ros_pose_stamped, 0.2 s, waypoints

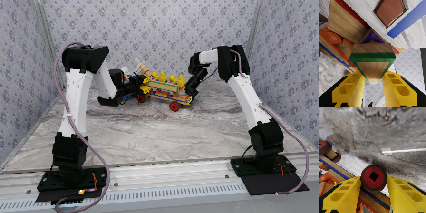R 438 -105 35, -21 62 -75, -47 -74 -48, 51. L 450 57 128, 53 -85 0, 0 0 100, 31. Camera -441 78 510, 86 -8 -50, -9 -100 0
right_pose: {position: {x: 0.4376, y: -0.1051, z: 0.0354}, orientation: {x: -0.914, y: 0.199, z: 0.182, w: 0.302}}
right_gripper: {position: 0.0508}
left_pose: {position: {x: 0.4500, y: 0.0568, z: 0.1281}, orientation: {x: 0.681, y: 0.194, z: 0.192, w: 0.680}}
left_gripper: {position: 0.0312}

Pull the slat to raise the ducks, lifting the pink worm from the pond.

right_pose: {position: {x: 0.4409, y: -0.1012, z: 0.0314}, orientation: {x: -0.915, y: 0.196, z: 0.173, w: 0.308}}
right_gripper: {position: 0.0105}
left_pose: {position: {x: 0.4390, y: 0.0442, z: 0.0980}, orientation: {x: 0.697, y: 0.213, z: 0.165, w: 0.665}}
left_gripper: {position: 0.0000}
